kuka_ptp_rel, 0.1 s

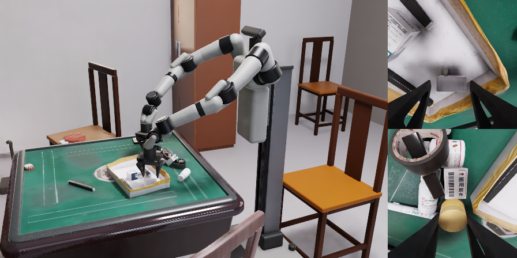R joints -65 23 -82 -63 -13 -4 -57, 507 -95 67, 3 4 -100, 77 64 5, 39. L joints -57 17 -62 -44 -26 -13 -64, 552 171 56, 0 -1 -100, -86 50 -1, 60. Camera 890 1712 840, -31 -89 -34, -94 33 0

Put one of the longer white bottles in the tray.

R: PTP_REL {A1 -0.24, A2 -0.37, A3 0.50, A4 -0.57, A5 0.37, A6 2.20, A7 1.25}
R: GRIP(28.6)
L: PTP_REL {A1 -1.34, A2 3.17, A3 -3.39, A4 -5.76, A5 2.28, A6 2.63, A7 0.71}
L: GRIP(61.2)
